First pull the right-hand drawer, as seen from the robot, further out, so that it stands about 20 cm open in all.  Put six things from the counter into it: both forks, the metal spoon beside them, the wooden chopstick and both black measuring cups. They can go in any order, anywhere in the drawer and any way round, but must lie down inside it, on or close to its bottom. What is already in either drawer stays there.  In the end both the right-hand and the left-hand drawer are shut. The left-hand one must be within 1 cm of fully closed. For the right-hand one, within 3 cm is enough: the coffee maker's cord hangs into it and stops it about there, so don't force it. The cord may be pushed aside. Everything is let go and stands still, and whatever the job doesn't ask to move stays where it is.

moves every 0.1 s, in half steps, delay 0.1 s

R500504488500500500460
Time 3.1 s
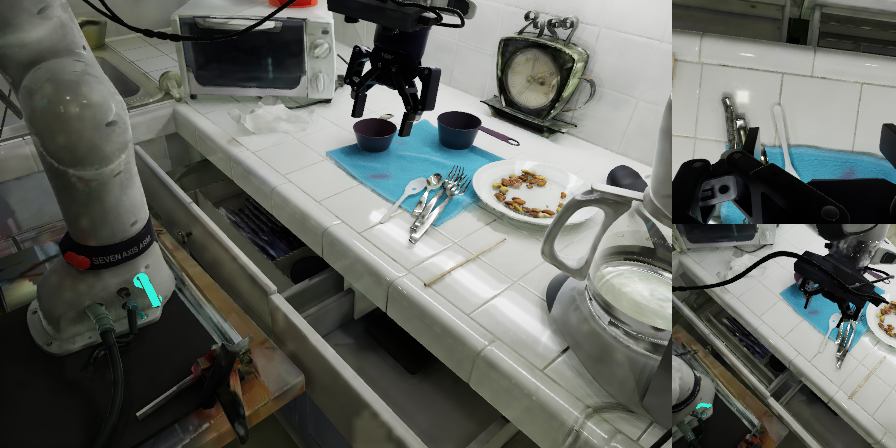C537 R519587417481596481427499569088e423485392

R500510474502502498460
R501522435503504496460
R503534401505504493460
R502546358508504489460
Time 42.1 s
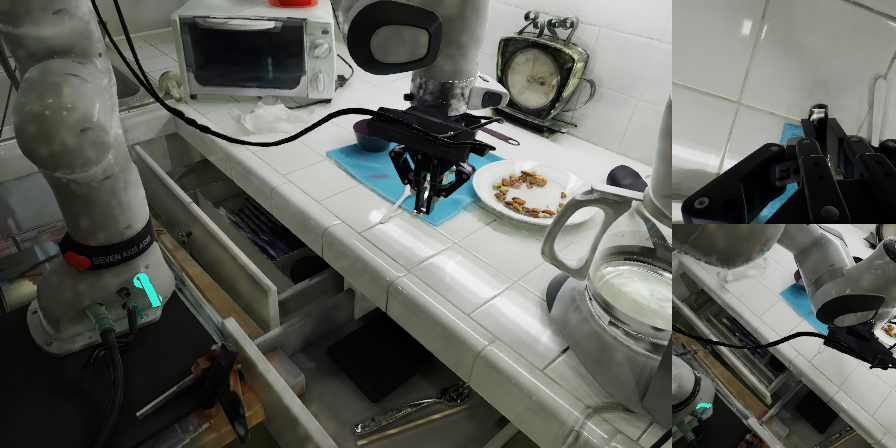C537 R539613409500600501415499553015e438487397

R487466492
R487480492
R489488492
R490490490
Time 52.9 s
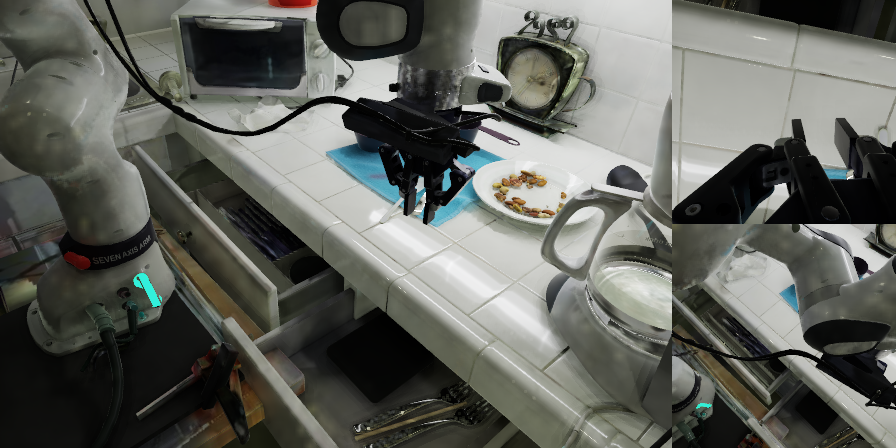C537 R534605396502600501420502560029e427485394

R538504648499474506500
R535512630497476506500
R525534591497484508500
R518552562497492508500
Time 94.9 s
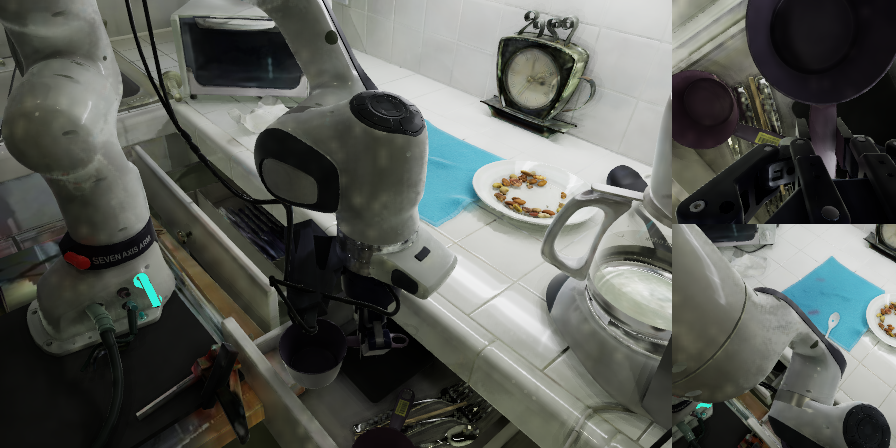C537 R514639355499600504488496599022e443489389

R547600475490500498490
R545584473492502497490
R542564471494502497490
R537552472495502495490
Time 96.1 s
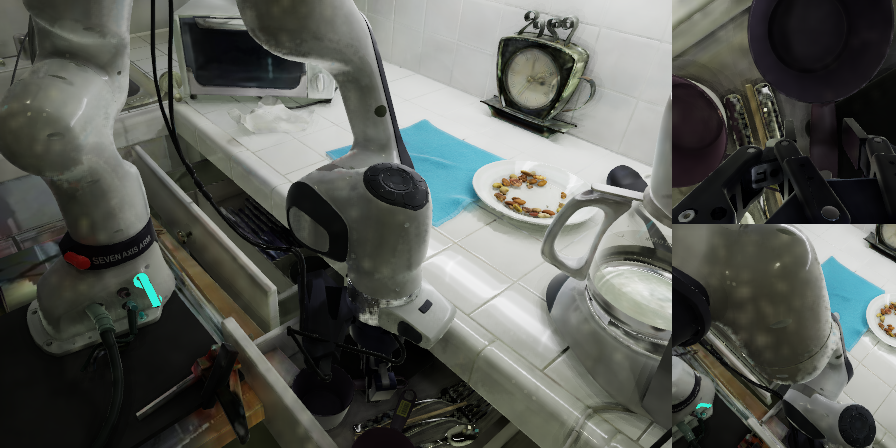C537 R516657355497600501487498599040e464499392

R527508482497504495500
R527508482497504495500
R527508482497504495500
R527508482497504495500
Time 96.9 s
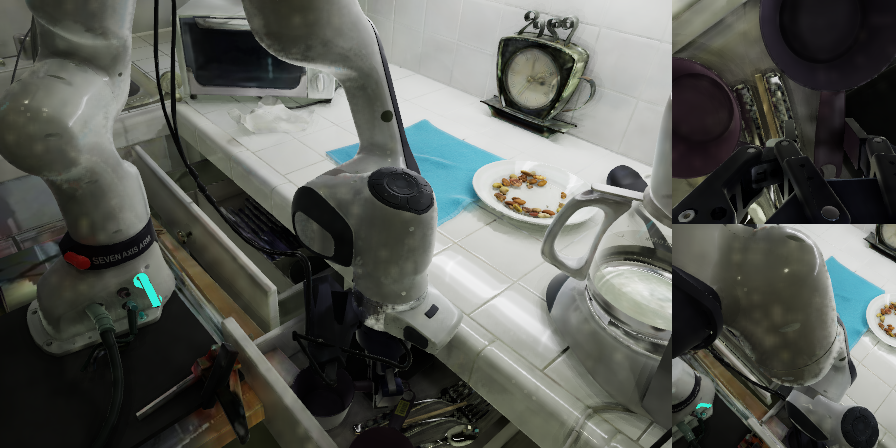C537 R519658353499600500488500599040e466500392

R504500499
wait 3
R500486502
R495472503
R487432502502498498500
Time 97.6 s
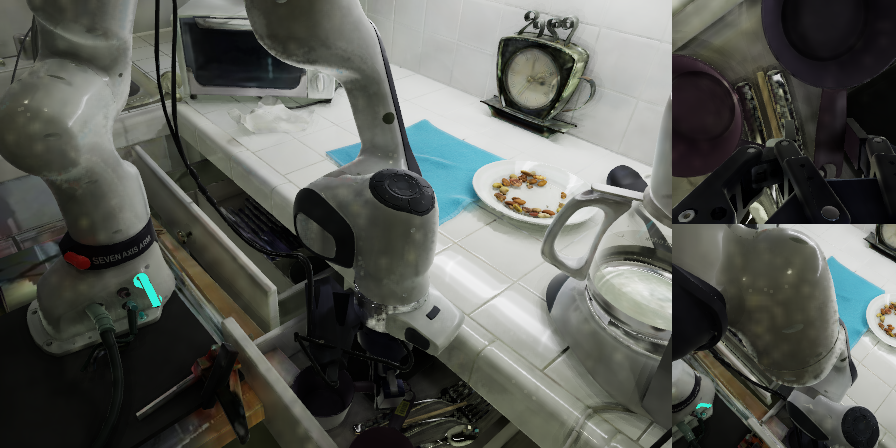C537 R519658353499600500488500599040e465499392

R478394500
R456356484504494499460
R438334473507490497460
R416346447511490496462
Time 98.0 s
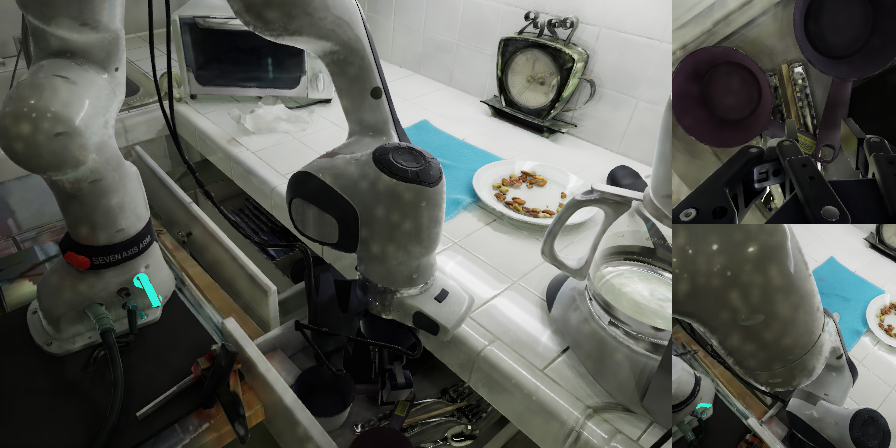C537 R519643345500600496483504598028e454494390

R401366428513490494472
R388410416513490494481
R384446407511486496490
R392482417509484497500
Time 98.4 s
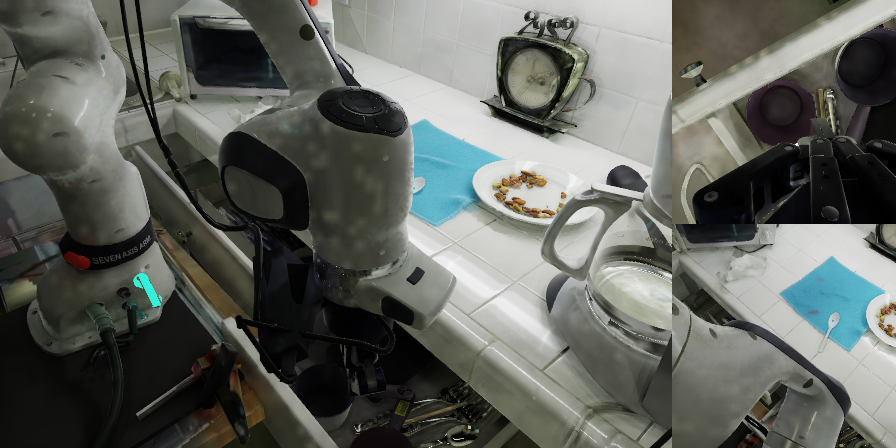C537 R506626329504600500479501598000e433487383

R403504427508484499500
R429542453506486501500
R451572476506490503500
R475596492503494505500
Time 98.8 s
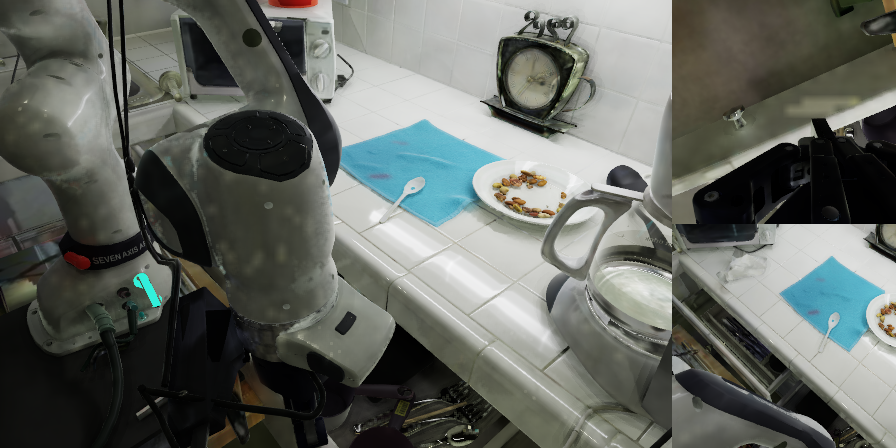C537 R494628318507600504474498597000e431487380

R488612498497496508500
R505594509495492507500
R520572516497488506500
R533542522500486502500
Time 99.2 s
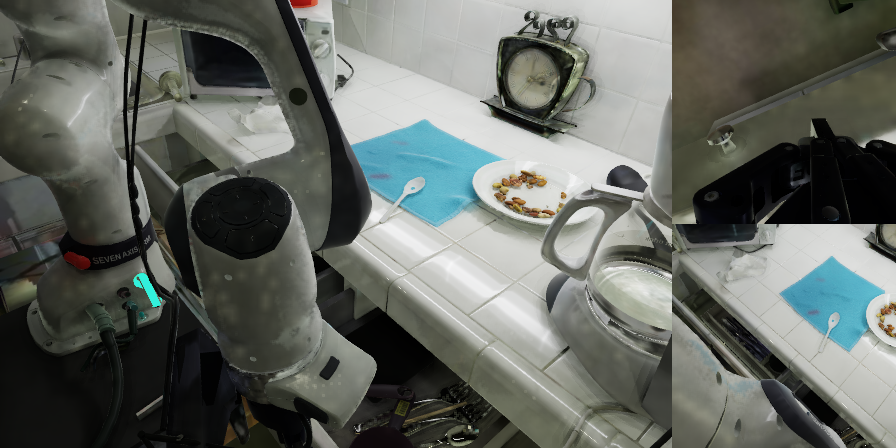C537 R494640320507600505473497596000e445490382

R541516523503486496500
R557502536506484491500
R576494554507482485500
R594492569509480481500
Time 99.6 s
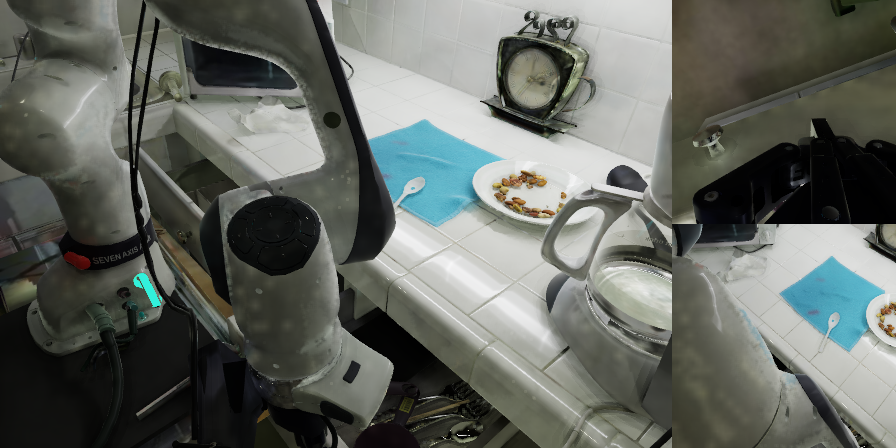C537 R499645324508600506465497594000e453493383

R604492579509478481500
R610490584511476482500
R610490584511476482500
R606490581511476482500
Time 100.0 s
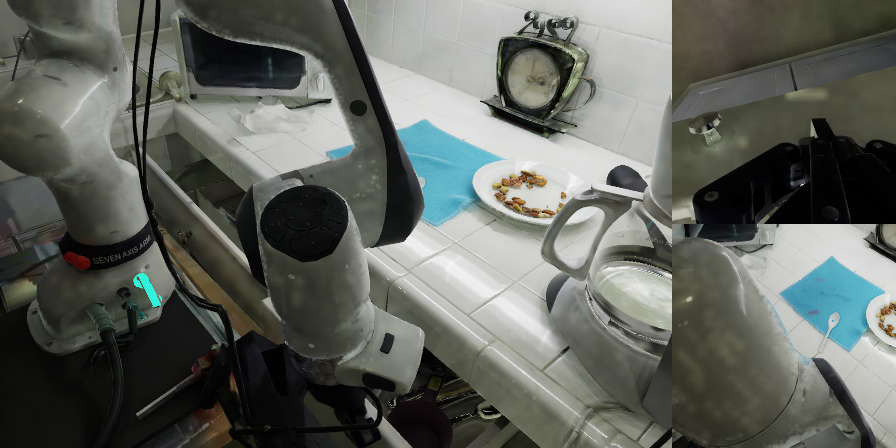C537 R512645334515598510455498589000e455494384

R600492578513476482500
R590492570511482486500
R579492562510486490500
R564492551509490493500
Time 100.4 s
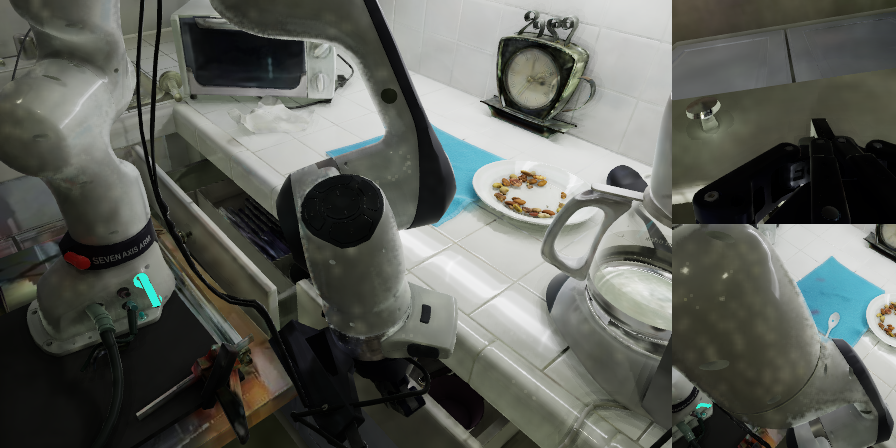C537 R524645343521597514447499585000e457495386

R553492544507494495500
R541492533507496497500
R534492528507496497500
R530492525506498499500
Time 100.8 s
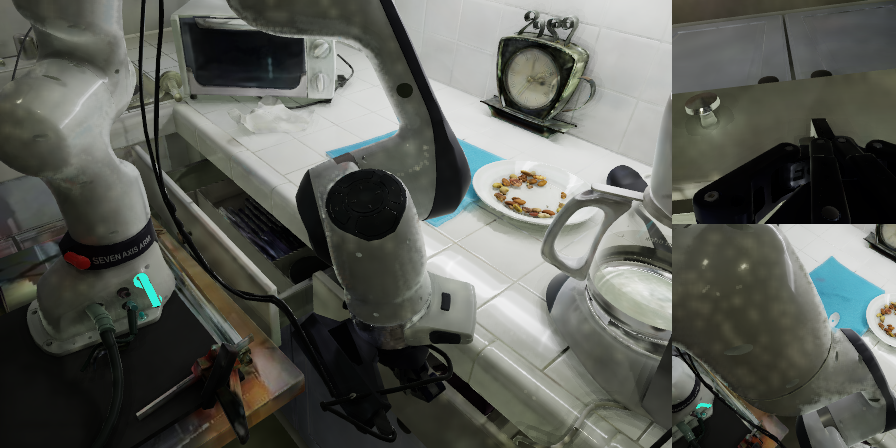C537 R529645346522596516446499584000e459496387

R528492525
R527492523
R525492522
R523492522
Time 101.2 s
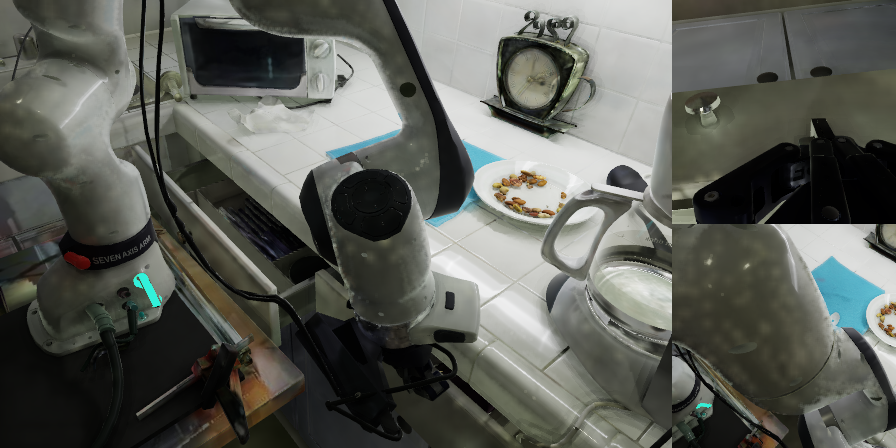C537 R530645347522596516445499583000e459496387

R523492522
R521492522
R521492520
R515492517
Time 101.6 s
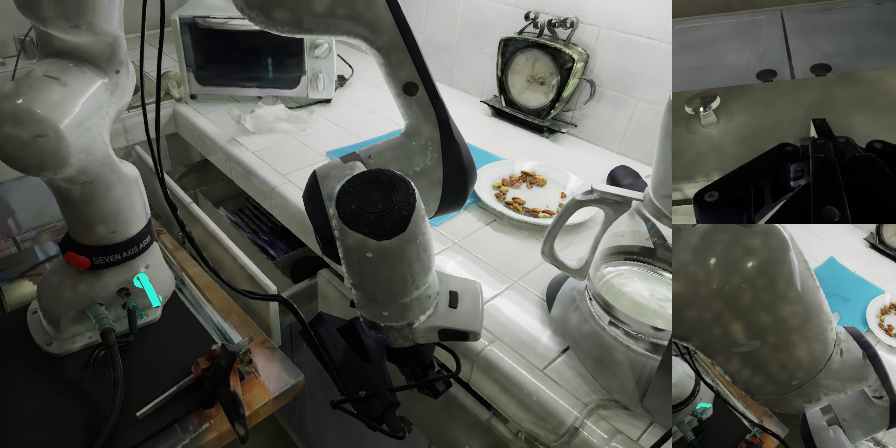C537 R531645348522596517445498583000e460496387

R510492512
R505494507
R503494507
R503494507
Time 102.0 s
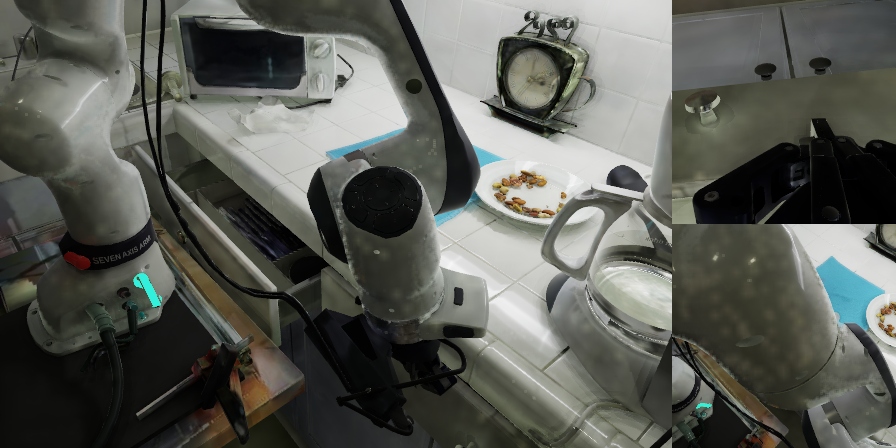C537 R532645349522596517445498583000e460496387

R503494507
R503494507
R503494507
R503494507
R503494507
R503494507
R503496507
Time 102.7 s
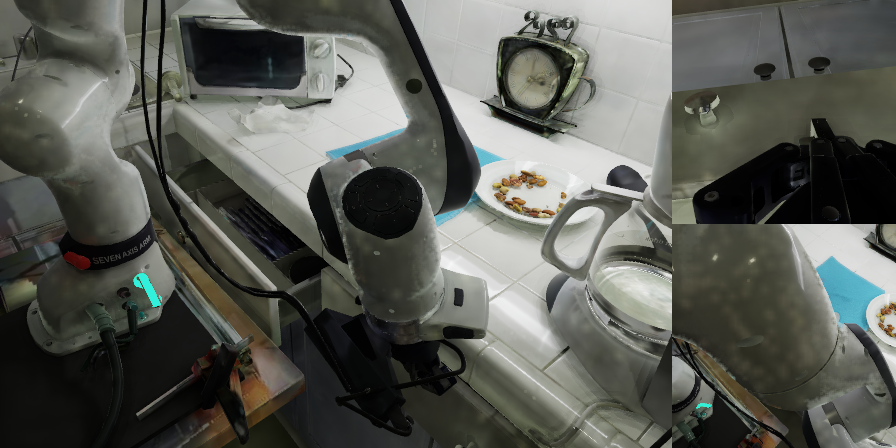C537 R532645349522596518445497584000e460496388

R503496507
R492494501502498502500
R478494496503498505500
R439490490506494513500
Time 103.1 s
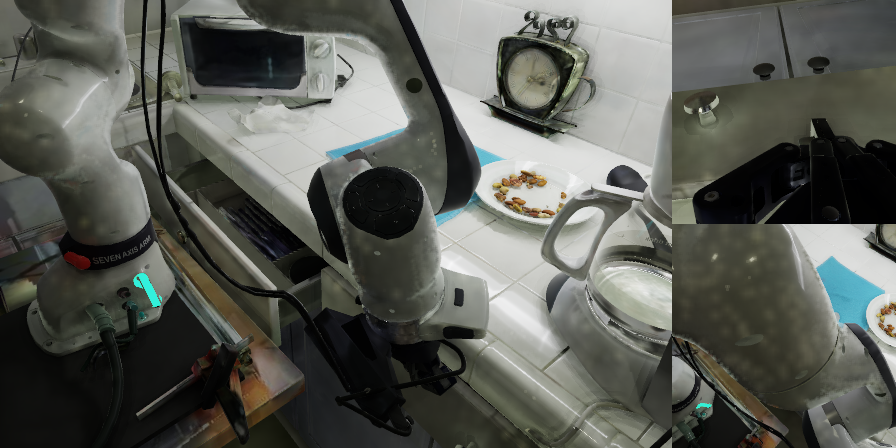C537 R532644349521596519445496583000e459496387

R399488483508492522500
R354488500509490530500
R322490522512490537500
R308490557514488537500
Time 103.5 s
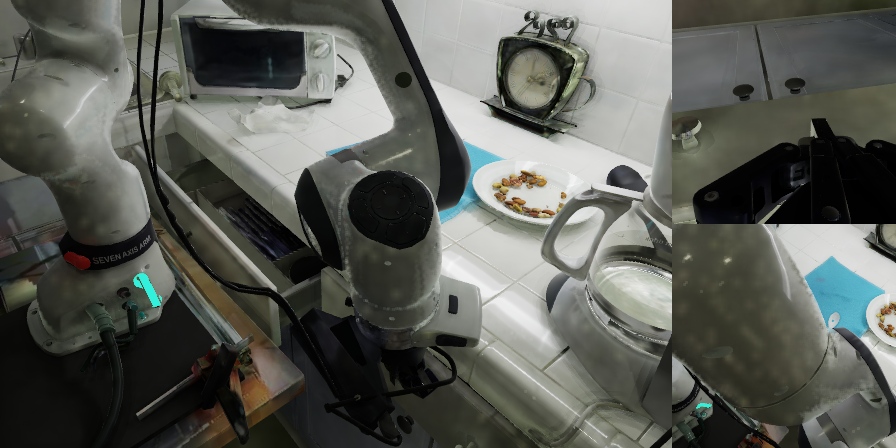C537 R519643349507597525442483580000e454494386

R308490581514488537500
R314490592514488537500
R317492597514488535500
R335496598510490526500
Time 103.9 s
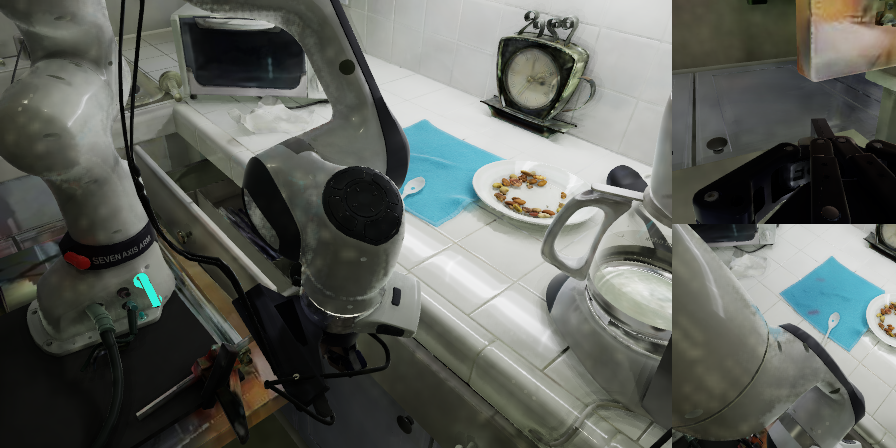C537 R493642361484593533443464574000e443489386

R351502598507492517500
R373508600503496507500
R390512601
R422512590501500494500
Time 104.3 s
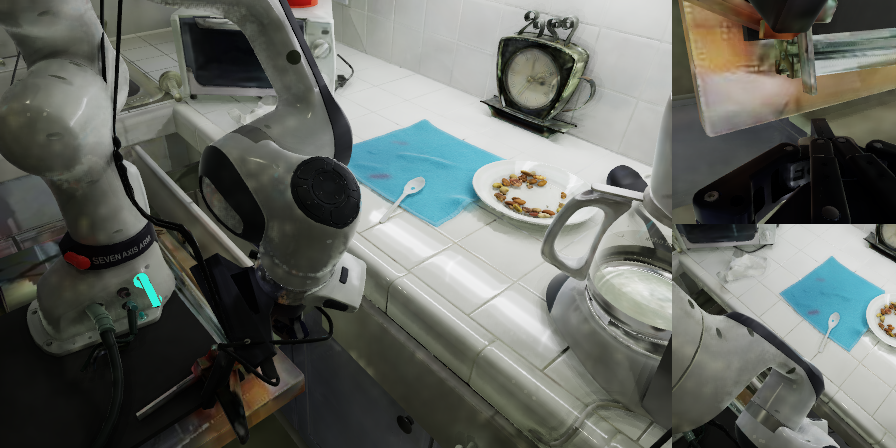C537 R476642374474590536445456571000e434487385

R450512581500502488500
R485508564501502482500
R511508555502504478500
R530506550504506474500
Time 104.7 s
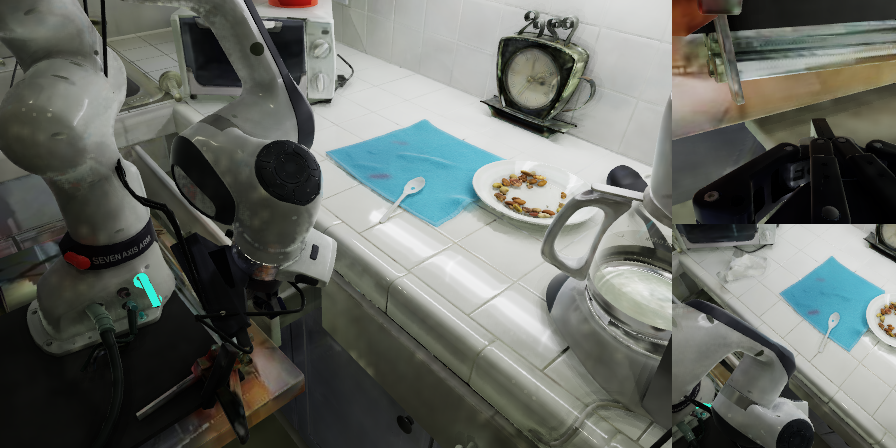C537 R470643385476590538444456570000e425485385

R539508545505504472500
R552506553507504469500
R559504559508502467500
R563504559508502465500
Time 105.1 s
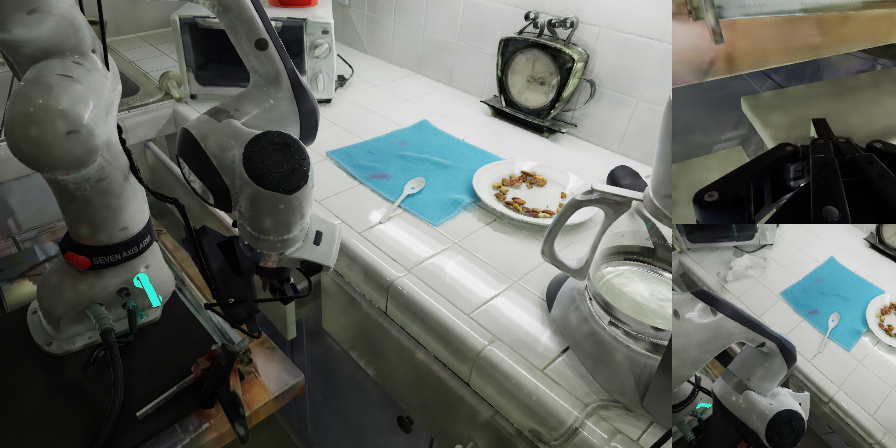C537 R479643395491590543442460571000e425485385

R563506557508502465500
R557508544505500472500
R552510531500500478500
R541512511494498487500
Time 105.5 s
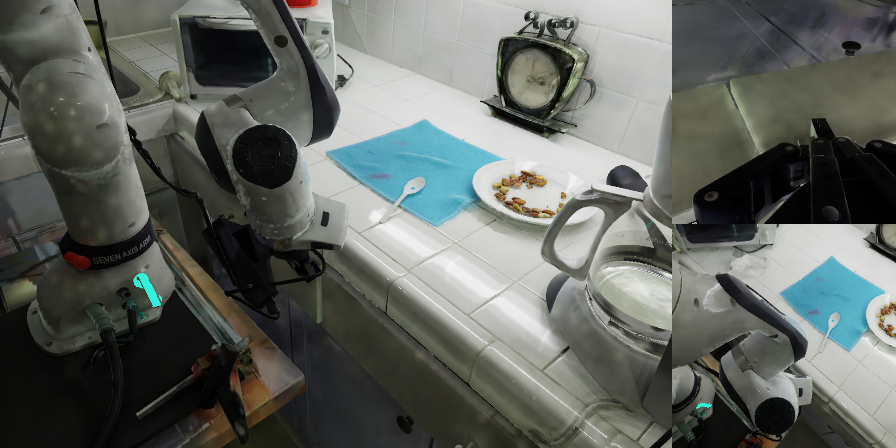C537 R489642407505587550439463570000e429486387

R533514499493496493500
R520516489491496494500
R513516484492496497500
R511514484492498497500
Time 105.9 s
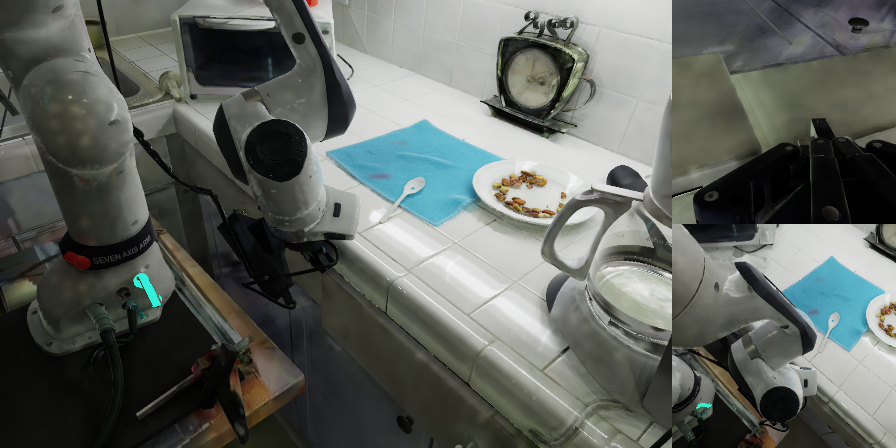C537 R493642410507587550438465570000e432486389

R513510484492498497500
R511508486495498495500
R511506486495498495500
R511506486495498495500
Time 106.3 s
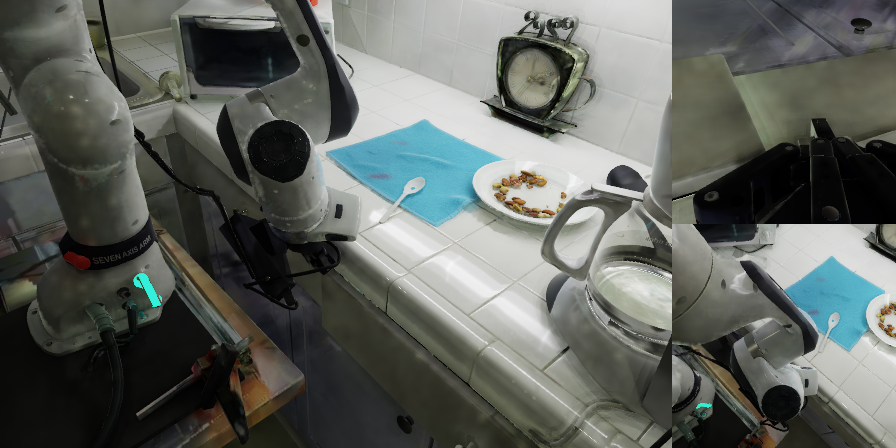C537 R493643409507587549439465571000e434486391

R511506486495496495500
R511506486495496495500
R511506486495496495500
R511506486495498495500
R511506486495498495500
R509506485494498497500
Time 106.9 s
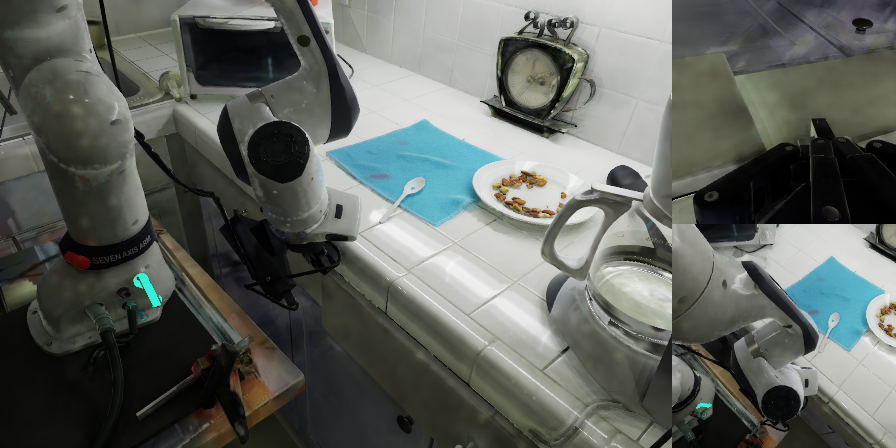C537 R493643409507587549438465570000e434486391

R508504487494498497500
R508504487494498497500
R508504487494498497500
R508504487494498497500
R508504487494498497500
R508504487494498497500
R508504487494498497500
R508504487
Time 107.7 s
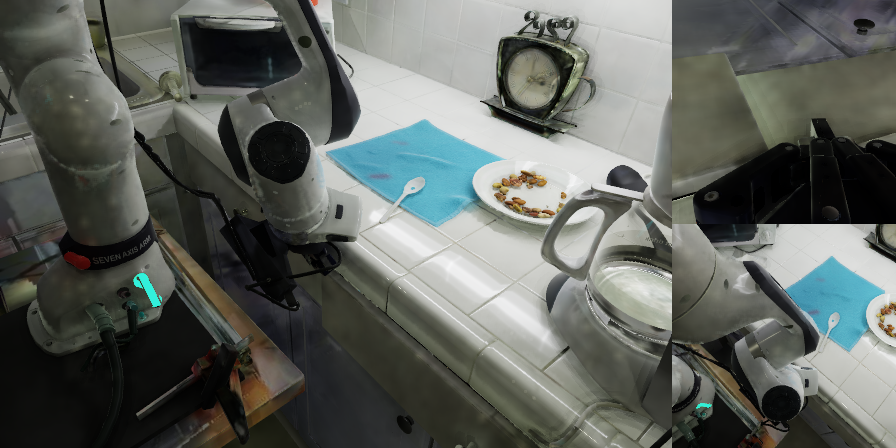C537 R494644409507587549437466570000e435486391

R508502489
R506502489
R506500489
R506500491
R506500491
R506500491
R506500491
R506500491
R506500491
R506500491
R499498482
R490496474
R476480459496500499540
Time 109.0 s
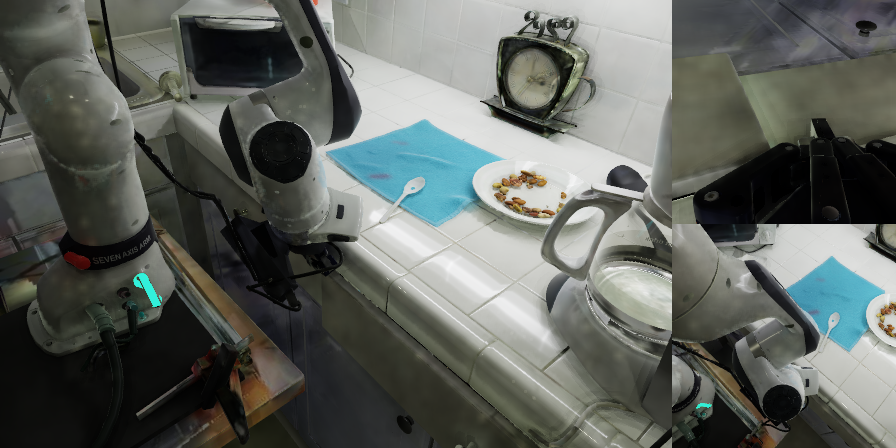C537 R494644409507588548437467570000e434486390

R463466445494500501540
R463434443489504504540
R466408452487506506540
R476386461483506507540
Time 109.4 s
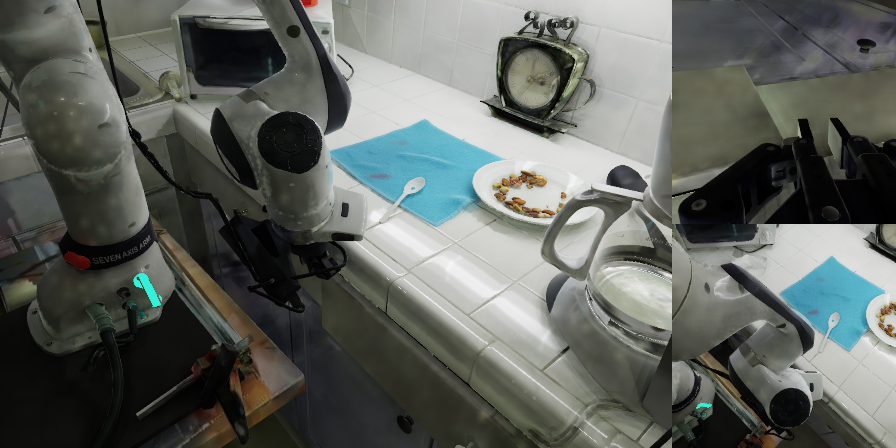C537 R492640402501590544436467569024e426486387

R488374463481506505540
R485390469481506507540
R480410472482504509540
R476442476485504508533
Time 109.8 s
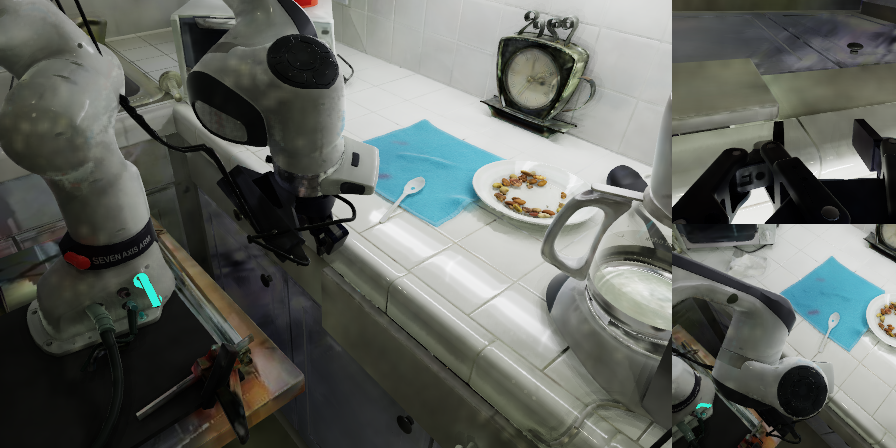C537 R494620398499593536437471572064e403487385

R475468478486504508525
R473490481490504509516
R472504483493504507507
R472510483495502507500
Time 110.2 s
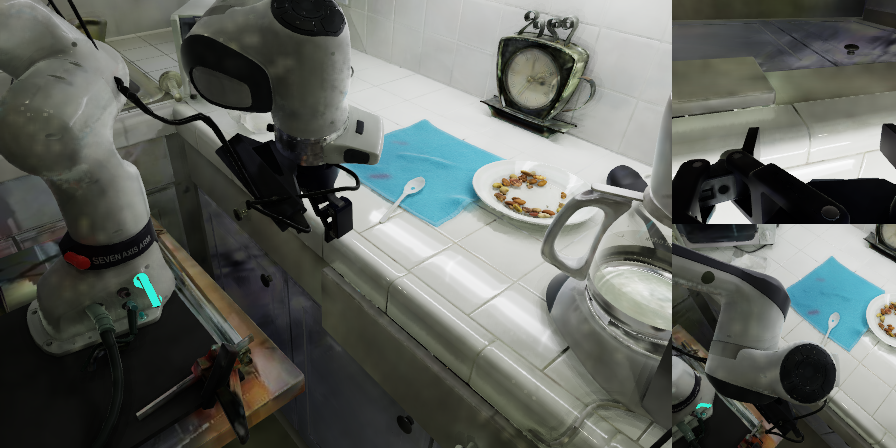C537 R494614397498594533437473573088e396488387

R474512483495502505500
R474512483495502505500
R474512483495502505500
R474512483495502505500
R474512483495502505500
R478510486495504503500
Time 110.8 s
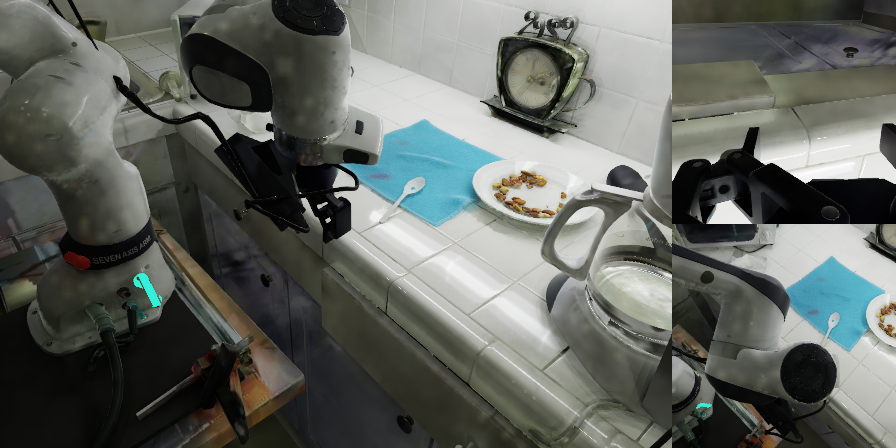C537 R493615396496595532438473573088e395488387

R483508493
R488504500
R491502503
R493502503
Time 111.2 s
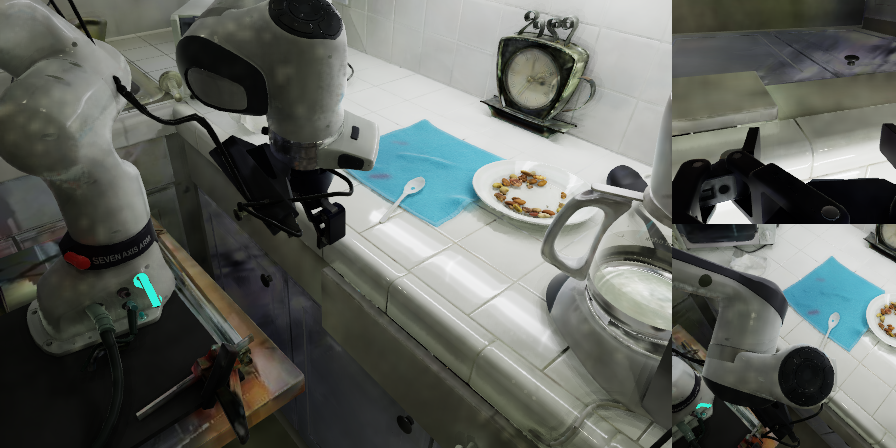C537 R492615395496595531439473574088e395488388

R493502503
R494502501
R496502501
R496502501
R496502501
R496502501
R496502501
R496502501
R496502501
hold
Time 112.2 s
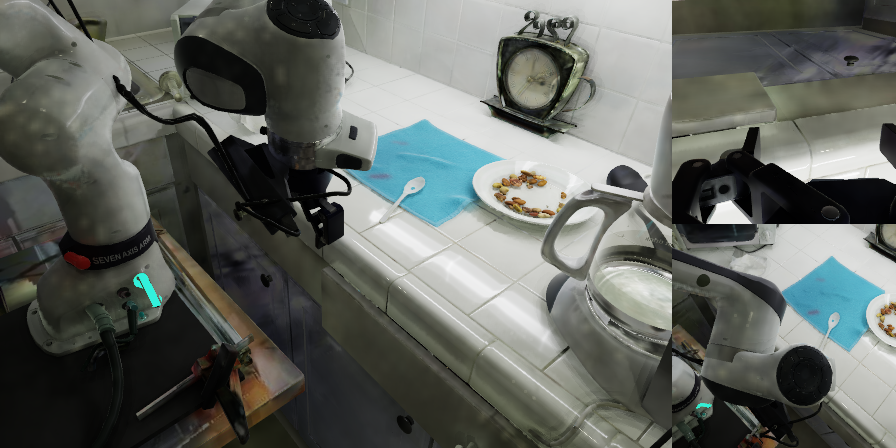C537 R491615395496595531439473575088e394488388

hold
hold
hold
hold
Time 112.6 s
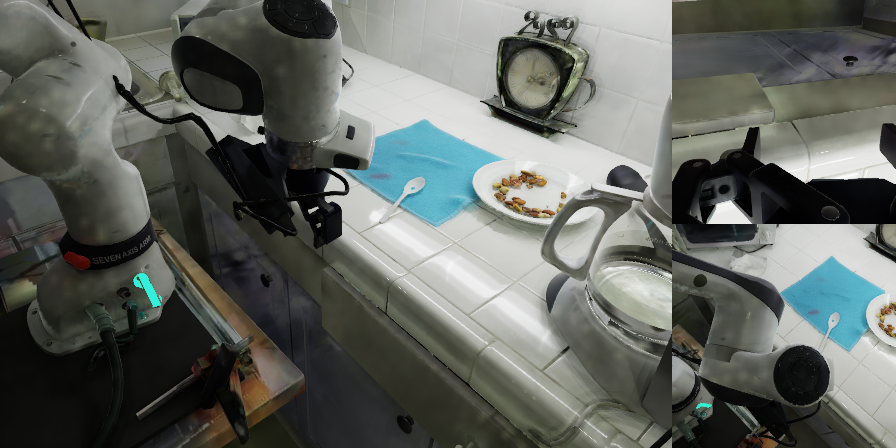C537 R491615395496595531439473575088e393489388

hold
hold
hold
hold
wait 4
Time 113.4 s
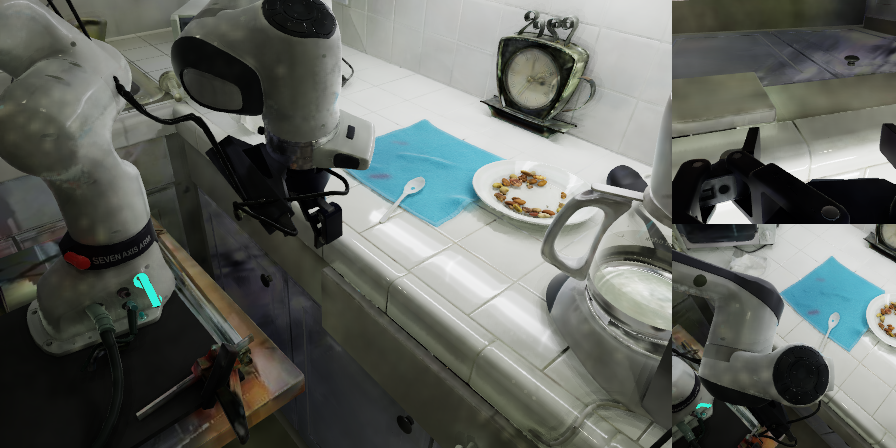C537 R491616395496595531439474575088e393489388

hold
hold
hold
hold
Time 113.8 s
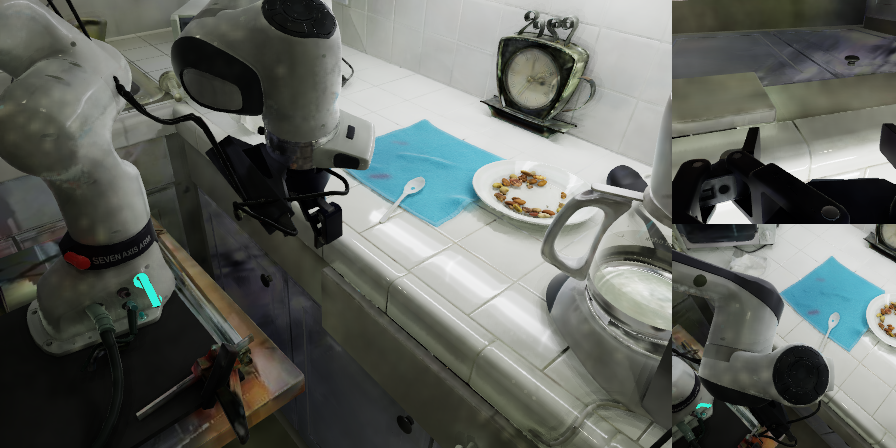C537 R491616395496595531439474575088e393489388

done
